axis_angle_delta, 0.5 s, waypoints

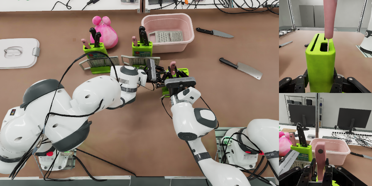R 330 -131 290, 95 5 -30, 7 -100 6, 23. L 350 -142 136, 7 -94 -34, -100 -7 -1, 49. Camera -45 29 1035, 32 1 -95, -1 -100 -1

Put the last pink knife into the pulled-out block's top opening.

right position: 0.6 -0.3 -2.0; rotation: 0.48 -0.79 -0.39 2.5; gripper: 0.0
left position: 0.0 0.0 0.0; rotation: -0.23 0.97 0.11 0.2; gripper: 0.9
